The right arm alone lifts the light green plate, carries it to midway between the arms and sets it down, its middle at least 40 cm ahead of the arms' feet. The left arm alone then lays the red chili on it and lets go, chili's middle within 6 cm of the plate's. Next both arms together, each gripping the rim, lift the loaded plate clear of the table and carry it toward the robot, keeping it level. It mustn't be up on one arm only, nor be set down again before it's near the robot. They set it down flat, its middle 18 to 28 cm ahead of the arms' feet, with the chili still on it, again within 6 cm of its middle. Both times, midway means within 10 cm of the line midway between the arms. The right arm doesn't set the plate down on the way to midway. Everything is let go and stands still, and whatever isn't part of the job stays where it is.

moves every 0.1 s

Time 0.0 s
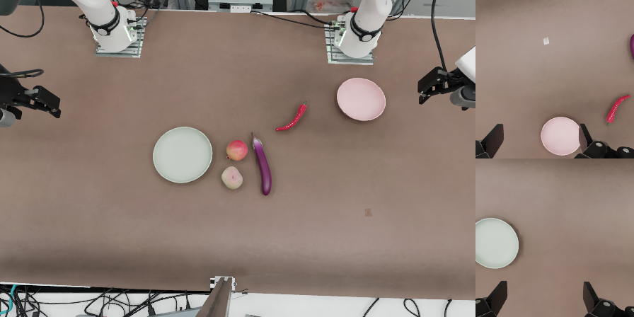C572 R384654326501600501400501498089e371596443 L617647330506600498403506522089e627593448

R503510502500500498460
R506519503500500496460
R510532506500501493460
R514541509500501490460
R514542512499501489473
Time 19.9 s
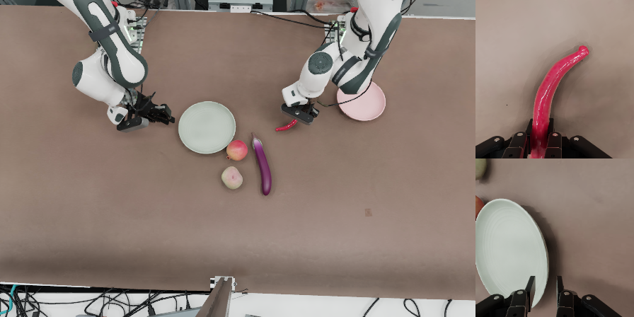C572 R438746368554584498416554503029e381600437 L562761380500600500413500549019e610602428

R501503498
R501503497
R501503497
R501503497
R501503497
R501502497
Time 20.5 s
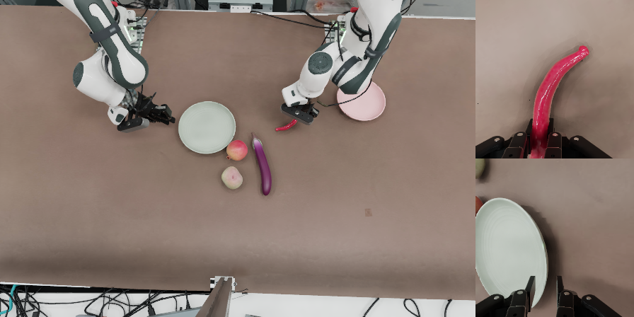C572 R438747368554584499416554504029e382600437 L562761380500600500413500549019e610602428

R501501497
R500500498
hold
hold
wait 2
L501489500
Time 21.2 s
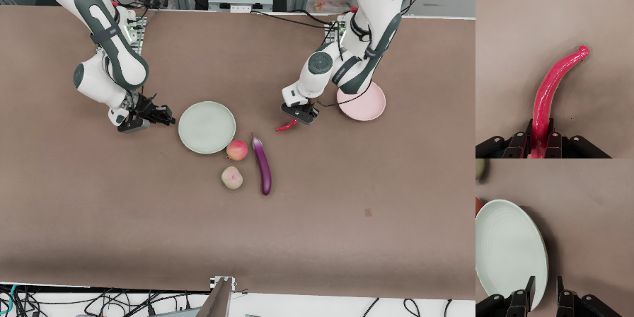C572 R438747367554584499416554504029e382600436 L562761380501600500413500549019e610602429

L501479500
L496462499
L493447498
L480453495499497501490
L469463492499494501490
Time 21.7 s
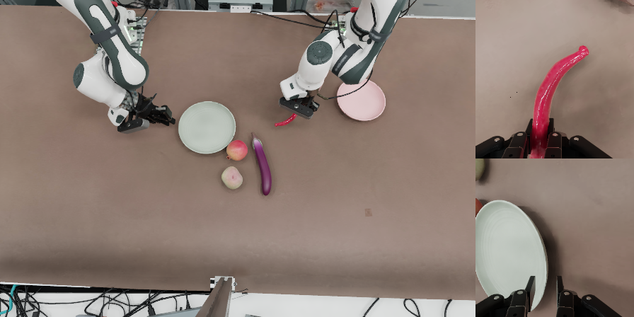C572 R438747367554584499416554504029e382600436 L558748381502600500412502548019e612598438

L461478491500491502490
L453493492501489502490
L448502492502489502490
L444508491503489502490
L457512491503492501490
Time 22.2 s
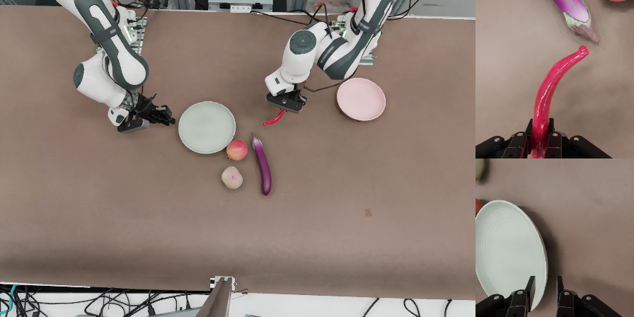C572 R438747367554584499416554504029e382600436 L544741380501600498407501537019e610598439

L456515488503492501490
L456516486502491501490
L451515483501490500490
L461514484501493500490
L459514483501493499490
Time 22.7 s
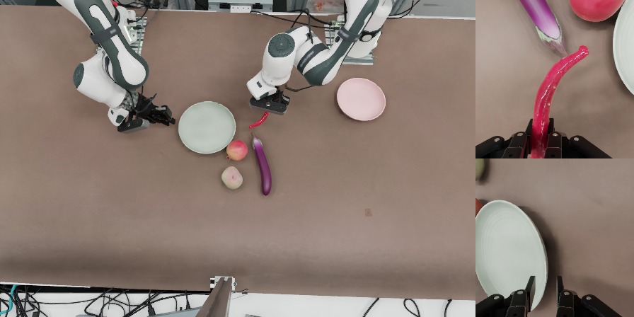C572 R438747367554584499416554504029e382600436 L529742379500600500403500526019e604602433

L458514482501492499490
L453514481500491499490
L462514482500493500490
L460515482500493500490
L459516481500492499490
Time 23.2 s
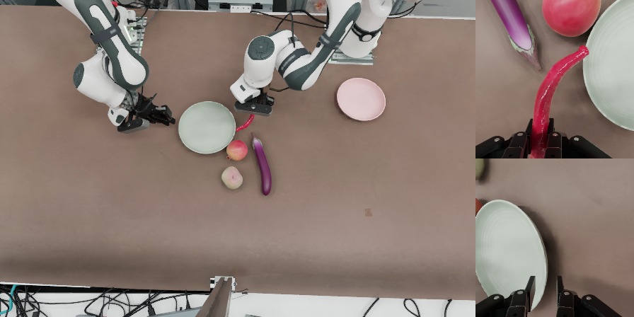C572 R438747367554584499416554504029e382600436 L515742378499600500401499516019e597607429

L453515480500491499490
L462515481500493499490
L460516481500493499490
L458517480500492499490
L453517479499490499490
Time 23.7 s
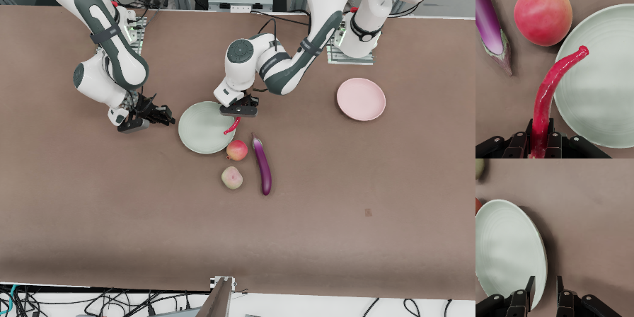C572 R438747367554584499416554504029e382600436 L501742376499600501400499506019e590613425

L462517480499493499490
L460518480499493499490
L458518479499492499490
L453517477499490499490
L463517479499492499490
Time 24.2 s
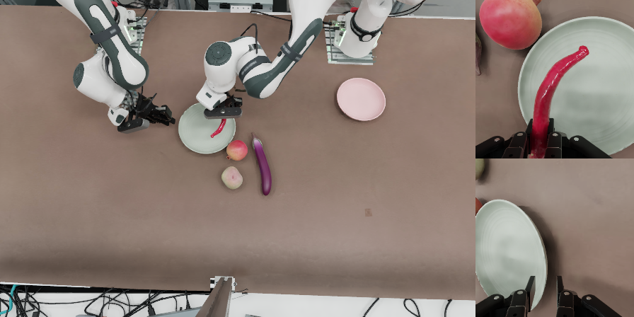C572 R438747367554584499416554503029e382600436 L487743375500600501400500496019e582622423

L461522479499492499490
L460527479499491499490
L462528478499492499490
L471537480499495499490
L481545481499497499490
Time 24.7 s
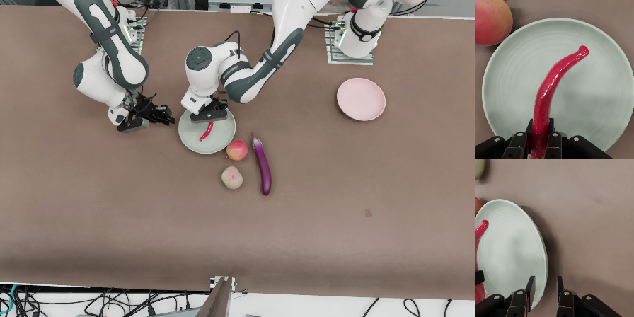C572 R438747367554584499416554503029e382600436 L475747374500600501401500487019e574632422

L491547482
L496544483
L497533483
L496523483
L495516483497499501490
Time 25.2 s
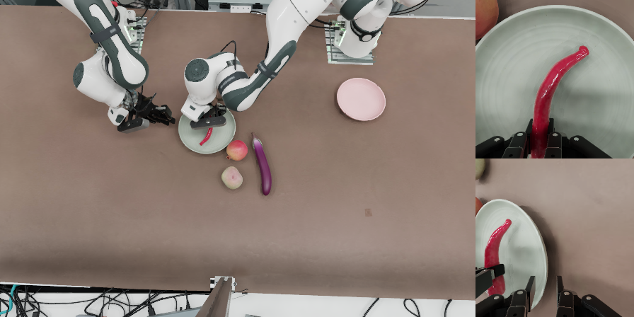C572 R438747367554584499416554503029e382600436 L474755373501600503401502486019e571639420

L496513483497499501490
L497512486497500501526
L498510491499500501526
L498507496499500500526
L499502499500500500515
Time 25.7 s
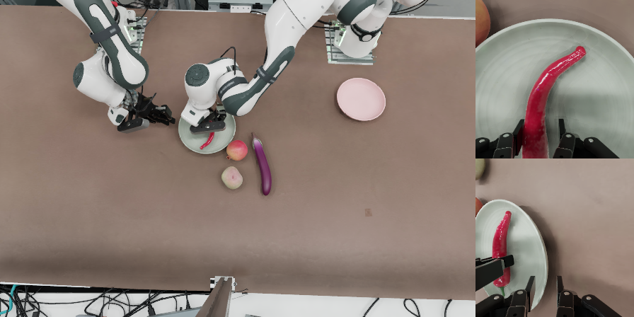C572 R438747367554584498416554504029e382600436 L473759369500600500401500486044e570642419

L499489500
L500477501
L507463502500500501484
L515452504501500501484
L529456507500500507485
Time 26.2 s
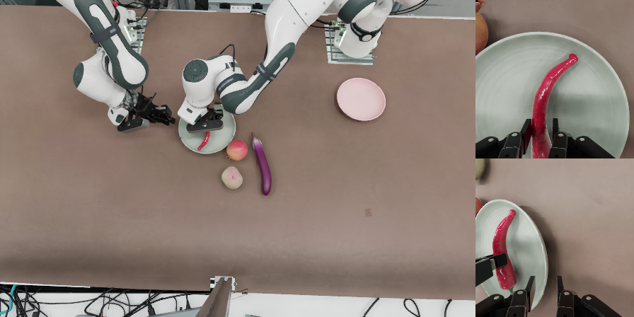C572 R438747367554584498416554504029e382600436 L470752366497600497401497486029e571639419

L542464511500500513500
L556480515500501519500
L569491520501502522500
L575497523501502522500
L573498524501501520500
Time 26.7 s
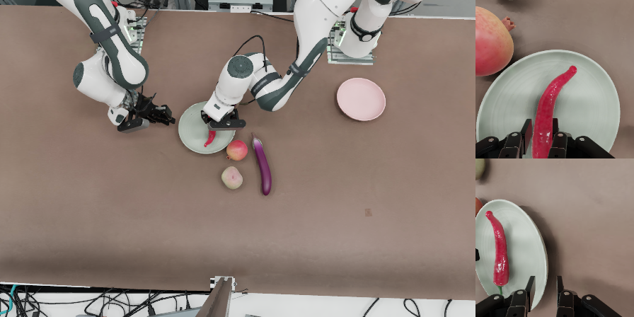C572 R438747367554584498416554504029e382600436 L481747364471595494406470487029e586624417

L562496524501501515500
L552495523500501512500
L543494520499501510500
L536493519499501509500
L534494517499501507500
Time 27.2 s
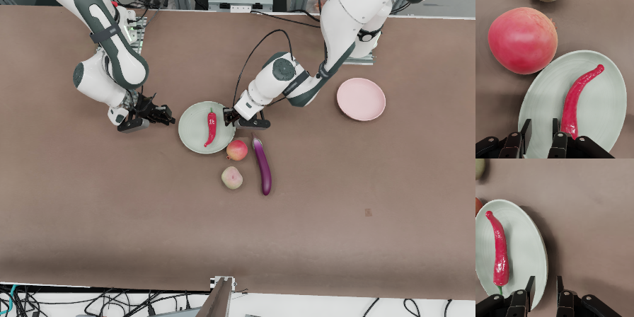C572 R438747367554584498416554504029e382600436 L494747367454589493412454487029e600618412

L531495515499501506500
L526496514500501504500
L523497513500501503500
L521499513500501503500
L520500513500501504500
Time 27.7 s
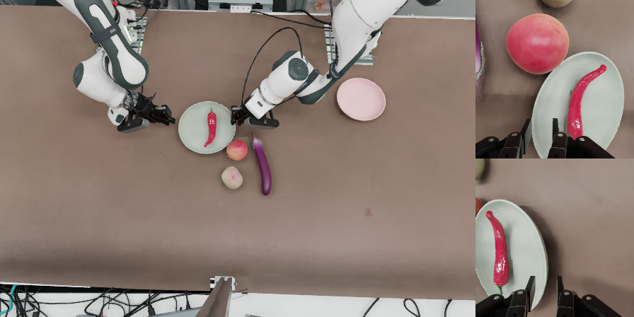C572 R438747367554584498416554504029e382600436 L499746367449586493415449488029e607617410

L521501514500500505500
L518502513500500504500
L515503513
L512503513
L510502513
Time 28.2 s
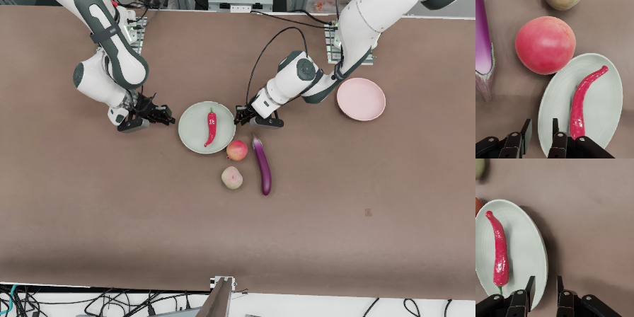C572 R438747367554584498416554504029e382600436 L501746367446584492417446487029e611618408

L509501513
L510501512
L510501510
L509501507
L506499503
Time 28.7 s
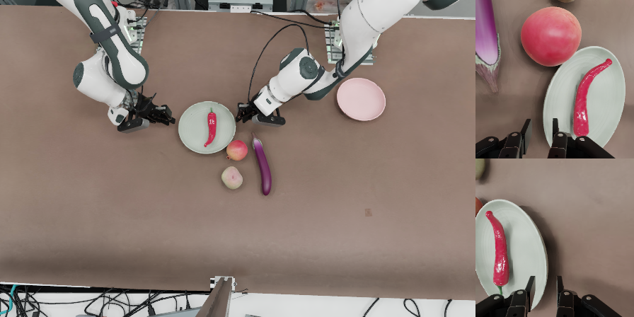C572 R438747367554584498416554504029e382600436 L503747370446584493417445488029e612618407

L503498500
L501497499
L500497499
L500497499
L500497499
L500498499
hold
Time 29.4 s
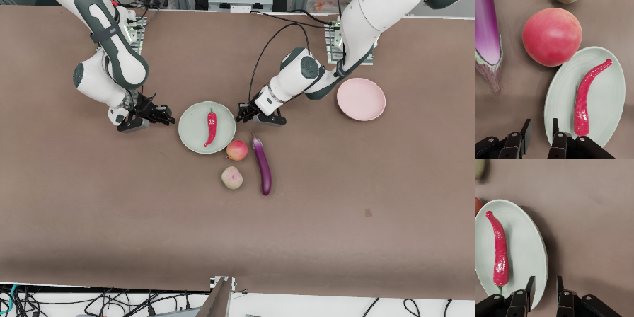C572 R438747367554584498416554504029e382600436 L503746370446584492417445488029e612617408

hold
hold
hold
L501501502
L501501501
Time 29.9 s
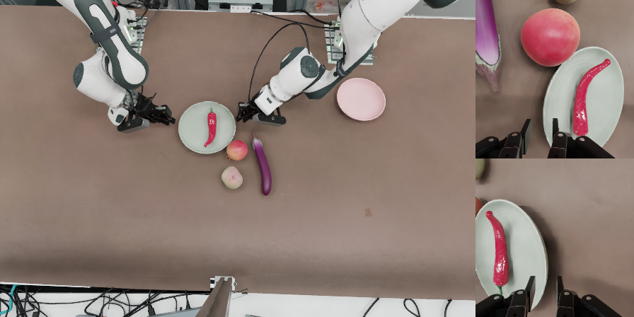C572 R438747367554584498416554504029e382600436 L503746370445583492417445488029e612617408

hold
L502501500
L502501500
R506508499 L495509499
R512515498 L490515499
R512516498 L488515499
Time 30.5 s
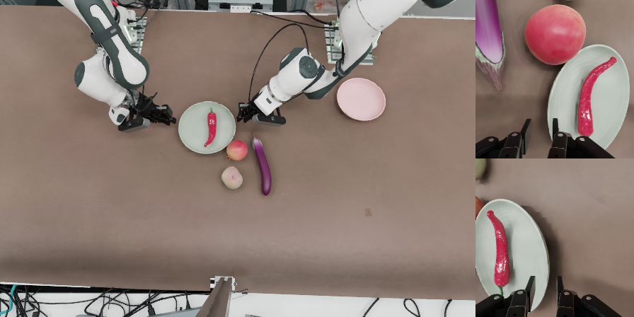C572 R439747368554584498416554503029e382601436 L504748371447585493416447489029e611617408

R513521497 L483515497
R513522495 L480515495
R513522494 L480516493501499503500
R512520494 L481517493501499503500
R511518494 L482518493502498503500
